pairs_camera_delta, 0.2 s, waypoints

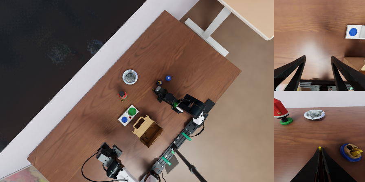R 136 -2 1334, -70 -47 53, 62 -78 12, 8. L -160 390 1121, -18 -3 98, 67 -73 11, 62. Camera 1345, -1 -13 -99

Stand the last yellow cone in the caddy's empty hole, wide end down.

R: position x=-4 y=+1 z=+4 rotation rx=+1.4 ry=+0.1 rz=-1.0 grip=-7 | L: position x=+0 y=+0 z=+0 grip=-1
